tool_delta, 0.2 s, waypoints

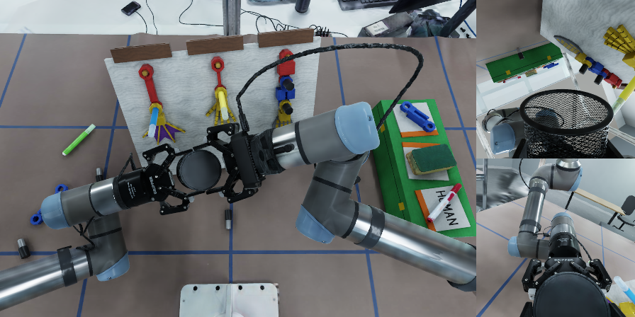R -66 516 164, -84 54 -6, -29 -35 89, 88. L -76 548 174, 96 -5 28, -28 -36 89, 86. Camera 797, 1 94 35, 100 -2 0

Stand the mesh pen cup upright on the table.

R501500479500500500500 L500499491499501499478
